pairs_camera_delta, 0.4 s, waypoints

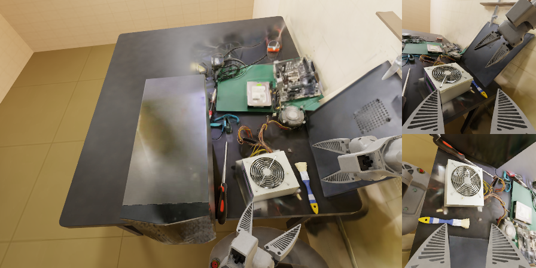R 363 83 637, -21 18 96, -18 -97 15, 91. L 198 226 581, 62 -41 67, 78 25 -57, 119. Camera 768, -10 -55 -83

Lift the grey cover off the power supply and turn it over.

R: position x=-8 y=+3 z=+16 rotation rx=+0.8 ry=-1.4 rz=-0.6 grip=-3 | L: position x=+0 y=-24 z=+21 rotation rx=+3.8 ry=-1.1 rz=-2.2
